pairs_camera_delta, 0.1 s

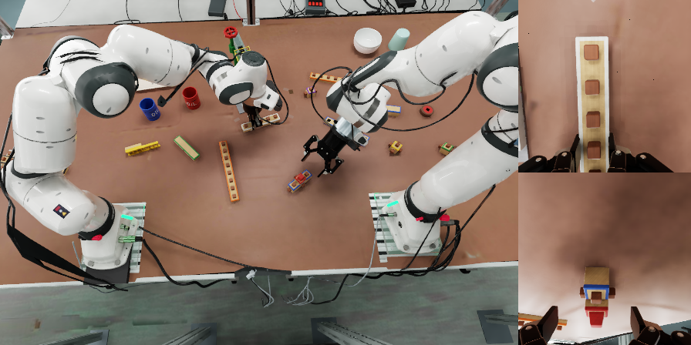R 188 -15 1054, -53 70 48, 65 70 -30, 80. L -24 -196 1174, 0 41 91, 36 85 -38, 32. Camera 1030, -1 -39 -92

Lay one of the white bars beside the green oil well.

R: position x=+0 y=+0 z=+0 grip=-1 | L: position x=+6 y=-1 z=+11 rotation rx=+0.5 ry=+0.4 rz=-0.7 grip=-31
